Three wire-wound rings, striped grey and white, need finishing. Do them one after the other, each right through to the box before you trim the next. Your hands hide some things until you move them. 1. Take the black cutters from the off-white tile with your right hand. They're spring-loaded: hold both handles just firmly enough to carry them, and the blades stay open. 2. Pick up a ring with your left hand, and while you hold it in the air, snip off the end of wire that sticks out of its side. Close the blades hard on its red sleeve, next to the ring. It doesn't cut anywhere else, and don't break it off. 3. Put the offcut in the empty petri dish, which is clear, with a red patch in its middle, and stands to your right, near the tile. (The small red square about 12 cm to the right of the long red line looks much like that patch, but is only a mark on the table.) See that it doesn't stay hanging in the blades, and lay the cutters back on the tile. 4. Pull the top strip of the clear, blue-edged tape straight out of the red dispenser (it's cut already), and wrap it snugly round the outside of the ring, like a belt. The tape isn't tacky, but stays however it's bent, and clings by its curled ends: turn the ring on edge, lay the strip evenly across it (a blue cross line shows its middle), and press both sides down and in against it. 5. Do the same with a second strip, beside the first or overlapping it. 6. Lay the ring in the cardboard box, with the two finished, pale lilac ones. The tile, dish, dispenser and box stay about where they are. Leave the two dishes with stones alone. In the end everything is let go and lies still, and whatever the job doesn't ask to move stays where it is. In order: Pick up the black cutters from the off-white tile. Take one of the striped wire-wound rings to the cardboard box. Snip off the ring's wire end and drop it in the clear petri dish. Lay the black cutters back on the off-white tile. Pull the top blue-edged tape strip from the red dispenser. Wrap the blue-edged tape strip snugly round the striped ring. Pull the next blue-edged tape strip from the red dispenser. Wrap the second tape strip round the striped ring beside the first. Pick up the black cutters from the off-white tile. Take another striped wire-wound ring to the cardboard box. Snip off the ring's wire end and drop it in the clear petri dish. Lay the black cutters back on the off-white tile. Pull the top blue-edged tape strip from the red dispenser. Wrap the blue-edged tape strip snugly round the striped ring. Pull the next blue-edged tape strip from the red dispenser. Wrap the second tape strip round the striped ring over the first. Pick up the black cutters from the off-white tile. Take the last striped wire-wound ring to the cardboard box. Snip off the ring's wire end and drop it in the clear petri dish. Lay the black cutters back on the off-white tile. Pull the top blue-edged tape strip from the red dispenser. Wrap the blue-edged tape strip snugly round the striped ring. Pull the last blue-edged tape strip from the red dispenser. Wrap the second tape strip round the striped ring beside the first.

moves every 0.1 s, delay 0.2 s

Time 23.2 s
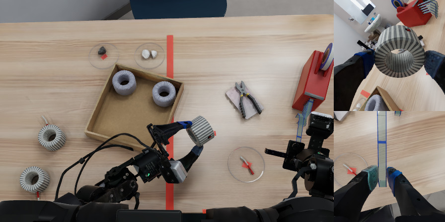C567 R567679302511587549598500480010e570631223 L513680311584499555539571441062e437648252

R468481518501480500500
R468481519501480500500
R469481519502481500500
R469481519502481500500
R469480518502481500500
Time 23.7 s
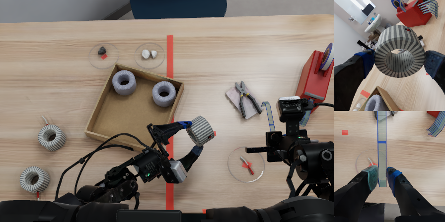C567 R551674307494588547599500512010e575630232 L513680311584499555539571441062e437648252

R469480518502481499500
R470482516502482499500
R481487512502488500500
R483493505501491501500e504496516
R483498500501492500500e505494513
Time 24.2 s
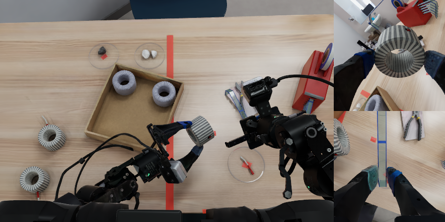C567 R537667313481588544591499541010e576632245 L513680311584499555539571441062e437648252

R483498499501492499500
R486496500502494500500
R489495502502495500500
R491497501502496500500
R492498500502497500500e504495507
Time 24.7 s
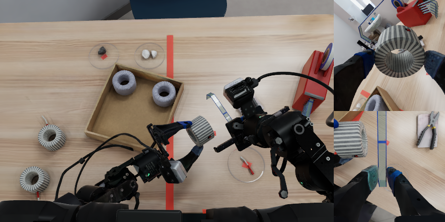C567 R530668311476589540586501551010e577631249 L513680311584499555539571441062e437648252

R493498499e505493507
R495498500502498499500
R494498500502497500500
R496497502
R498496503
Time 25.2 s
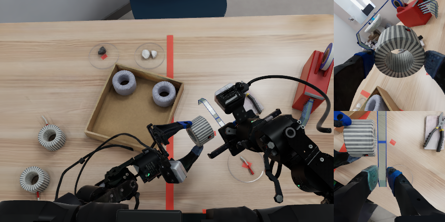C567 R526669308475589538584501554010e577631250 L513680311584499555539571441062e437648252

R499496504
R499496504
R500497504
R500496504
R500497503
R500498502
hold
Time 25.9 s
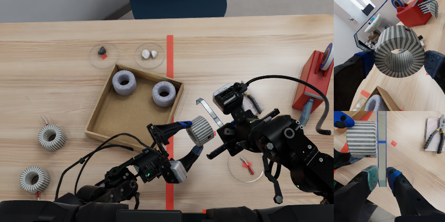C567 R526668309474588539584500555010e577631250 L513680311584499555539571441062e437648252

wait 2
R492503497499501499500
R484506494498501498500
R480510492496500499500
R482513493497500499500
R491513496e498501506
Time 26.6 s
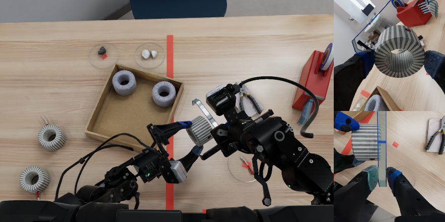C567 R521669308476589538584499555010e575633252 L513680311584499555539571441062e437648252

R496511497e503496504
R502506500499501499518
R502503500499501500518
R502501500500500500512
R502500500
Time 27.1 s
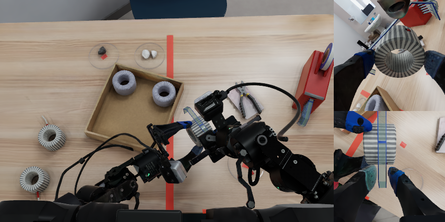C567 R518673307476590537584499555026e573634254 L513680311584499555539571441062e437648252

R500489498500498501512
R499478497501496503512e511487506
R497481496505492507512e517482496 L500500498500501500490
R496492495507488509506 L499500497500503500490
R495501489505486510509 L498500493500508500490
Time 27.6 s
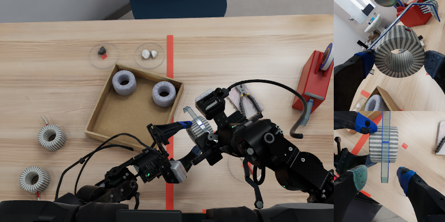C567 R517667307469587540580501560041e577631254 L513680311584499554539571441062e437647253

R496505485503486509506 L497501491499511501490
R497505486503487509509 L494501491500513501490
R497505487503487509506 L494499489500516501490
R498505487504487509510 L494500488500518501490
R497505487504487510507 L493499488500518501490
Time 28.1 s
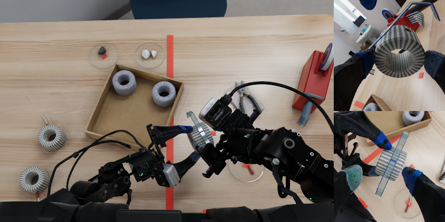C567 R513665303444573538560505580054e583622248 L512679306593499536527570434062e434646255

R498506487503486509509 L493500487500518501490
R498506488503487509506 L493500487501518501490
R500506492501493505500 L495501493501511501490
R500506491501493504506 L495501495500509501490
R498504490502491506506 L495501491500511501490
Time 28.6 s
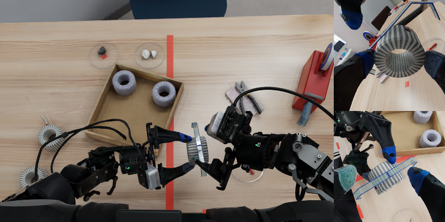C567 R510664300425559530541505591066e585618246 L510679300600498509507571430062e432644262

R499505490501492506500 L495501493500511501490
R498506491501492506506 L496501495500509501490
R496505490502491507506 L496501495500508501490
R497504491502492506500 L498499494500508500490
R498503493502493505500e501499507 L499499496500506500490
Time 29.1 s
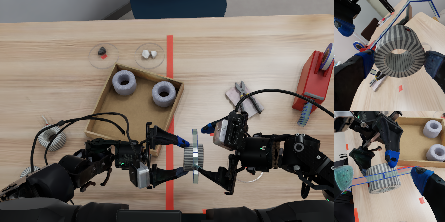C567 R508664296415548520524501597077e585619246 L508679296600499492495571429062e432643266

R498503494502493505500e501498509 L499500497500505501490
R501502498501496502500 L499500498500503501490
R502501501
hold
R501502500
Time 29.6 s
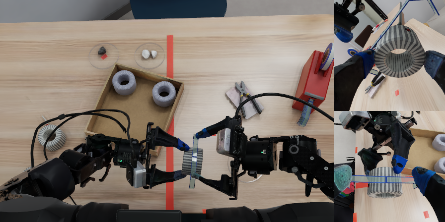C567 R507664294410542514515499599077e585620247 L507679294599500486490571430062e433642267

R501502500
hold
hold
hold
hold
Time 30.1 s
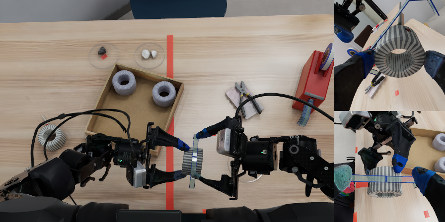C567 R507665294410542514515500599077e585620247 L507679294599500485490571430062e433642267

hold
hold
hold
hold
hold
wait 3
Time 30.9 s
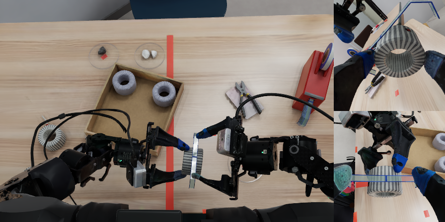C567 R507665294411542514515500599077e585620247 L507679294599500485490571430062e433642268

hold
hold
hold
hold
hold
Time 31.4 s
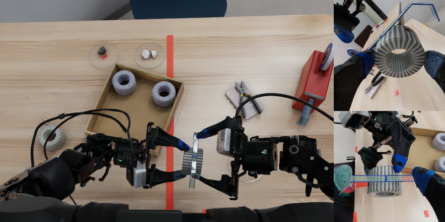C567 R507665294411542514515500599077e584620248 L507679294599500485490571430062e433642268

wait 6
R499506503496500501500
R497512506492500502500
R497514505495500501500
R499514502e498502509
R500514498e500499509
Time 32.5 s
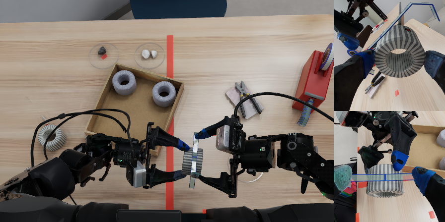C567 R507668295410542511515507599077e583623249 L507679294599500485490571430062e433642268

R501515499
R502518499
R501518499
R501512498e500499508
R501508499499500499513e502495509
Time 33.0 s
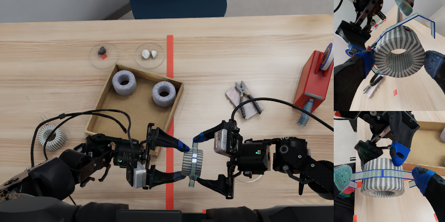C567 R506674294409540511514506599077e582624252 L507680294599501485489570430062e433642268

R502505500499500499513
R502506501500500499495
R500506501501500499488
R500504501501500500493
R499505499500500500489e500498508
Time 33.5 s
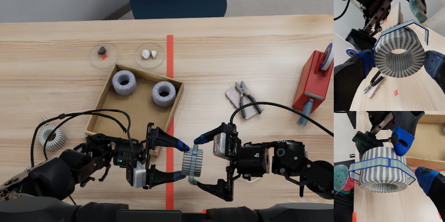C567 R507678294410542511515507599079e582624254 L507679294599500485489570430062e433642268

R500507499500500500489e500498509
R500506498500499500493
R501507499500499499489
R500508499500500499490
R500506498500500499493
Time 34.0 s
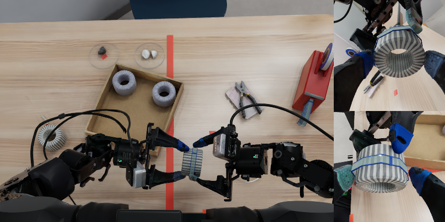C567 R506679294409540511515507599066e581624256 L507679294599501485489570430062e433642268

R501505498500500498495
R501505498499499498495 L501498500
R501505498499499498495
R501505498500500498505
R502504498 L501498500
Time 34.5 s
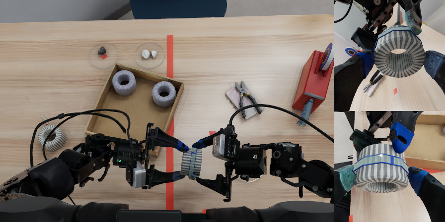C567 R506680294409540511515507599064e581625256 L507680294599501485488570430062e432642267

R501504498
R501503499 L501499500
R501503499 L501499500
R501503499 L501498500
R501502499 L501498500
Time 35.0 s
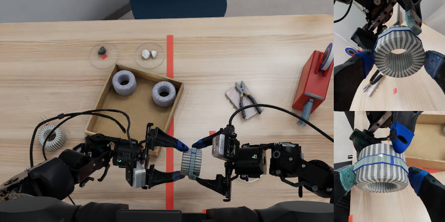C567 R506680294409540511515507599064e581625256 L507680294599501485489570430062e433642268

R501502499 L501498500
R501502499500500499517
R501501500500500499517
R500497500499500501511 L500503500
R498494501500500503500 L496509500500499504490
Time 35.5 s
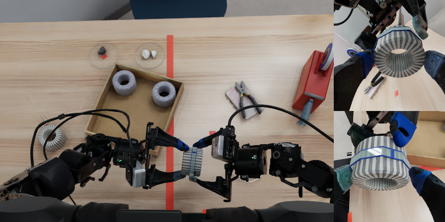C567 R507682294411544511515506599079e581624256 L508677294599497484491571430062e433642268

R505485500 L496508500500499503490
R512477499 L498506499
R523475503499505499500 L498504499
R528477506497509498500 L499502499
R523485504497508498500
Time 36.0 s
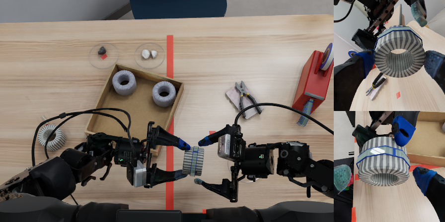C567 R511675294410543513517507598080e584619254 L508678294599498485490571430062e433642268

R521497505496511498496 L501501503498497500490
R523504508494516497500 L502501506497493500490
R528508510493518495493 L504500510496488499490
R528507510493518495495 L505499512496485498490
R527507511494518496493 L505499513495483498490
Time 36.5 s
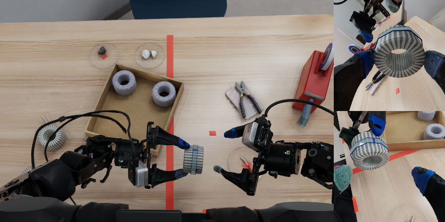C567 R524673299418549530541513590075e588610251 L508679296600499494496569427062e433643266

R528507510494518496495 L505499513495483498490
R528507510493518496493 L505499513495483497490
R528508510493518495500 L505498513495483497490
R527507511493518495494 L507498513495483497490
R527507510493518496500 L508497513495483497490
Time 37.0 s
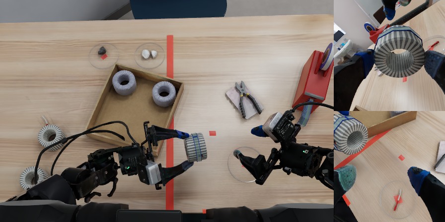C567 R539677306435558549569517571064e589605249 L510681304597499524519562424062e433645259

R527506510494518496493 L507497513495483497490
R528507510494518496495 L506497513496483497490
R528507510493518496493 L506497511497486497490
R528507511493518495495 L506497508497490497490
R529506513494519495493 L503497505498495498490
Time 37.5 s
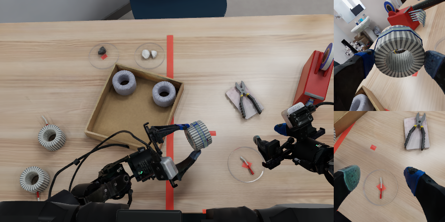C567 R552680312457568559588519543054e590603248 L512681310586501551542556429062e436647253

R528505514495519496500 L502496502
R528503516496518496494 L501497501
R526502518496518496500 L501497501
R527502518496518496493 L501498501
R526502518496518496495 L501498501
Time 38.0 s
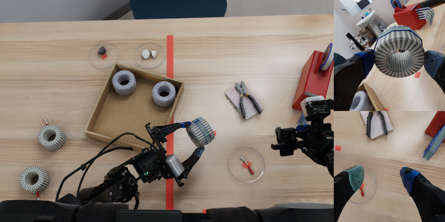C567 R568685316484579559599513510044e589605249 L513681311584500554545555429062e438648252

R525502518496518496493
R520502516497516497500
R514504509497512498500
R509505508497510499500
R507501513499510499500e492522500
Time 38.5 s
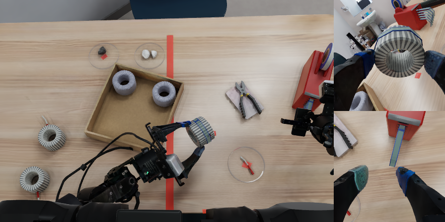C567 R580687321506584553598505482036e588611251 L513681311584500554546554430062e438648252

R506500513500509499500e491523500
R505504506499508499500
R504507500497506499500
R502504504498506500495
R502501509499506499495e491517503
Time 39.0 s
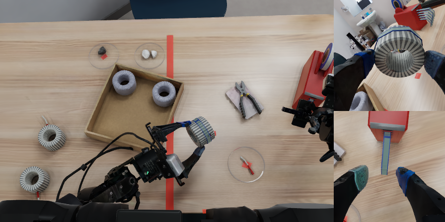C567 R583689325515586549595502468036e585619252 L513680311584500554546554430062e438648252

R501501511499506499500e489519504
R499501507500505501500
R500503500
hold
hold
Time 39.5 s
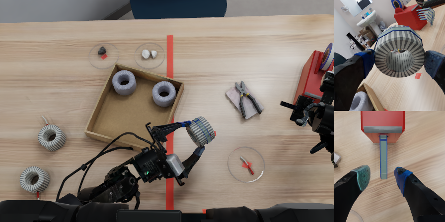C567 R584690327520587546592500461031e582624253 L513680311584500554546554430062e438648252

R499499501
R499499501
R500499501
hold
R499509501
R499518501
R500519500
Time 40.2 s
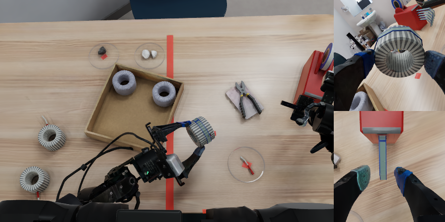C567 R584691327520587546592500460031e581625254 L513680311584500554546554430062e438648252

R501514501
R502505503501499499477e494508499
R500500503501499499477e496506498
R500499501501500500487
R500504496
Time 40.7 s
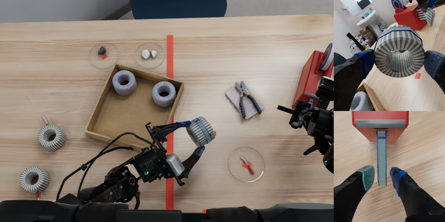C567 R584695329521586548592500460010e579628254 L513680311584500554546554430062e438648252

R499503496
R499503496
R498503491
R496502487
R490502475
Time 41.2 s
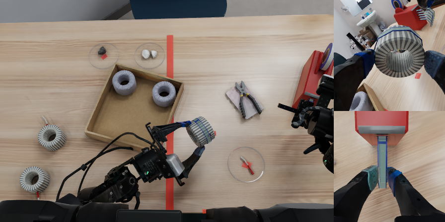C567 R584696328521585548592500461010e579628253 L513680311584500554546554430062e438648252

R487501467
R490501474
R490500475e500500478
R488499471e498499473
R484501464
